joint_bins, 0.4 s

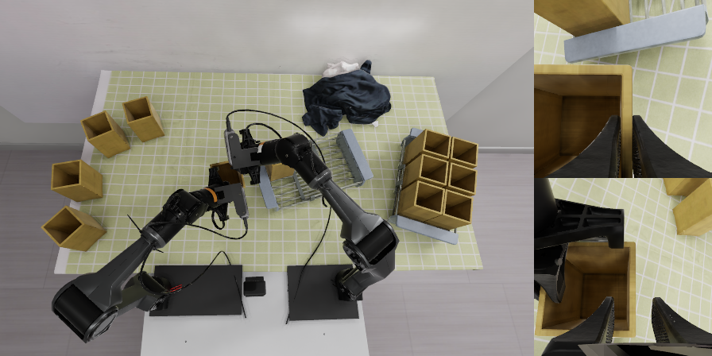R joints 36 101 -97 30 57 -82, 328 50 246, 20 63 -75, 90 18 40, 30. L joints -37 76 -57 -6 40 47, 264 61 184, 43 -38 -82, -90 -18 -40, 6. Camera 3 0 982, 35 -5 -94, -4 -100 4

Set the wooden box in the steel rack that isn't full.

134 137 127 127 118 130 76 128 128 128 128 128 128 0
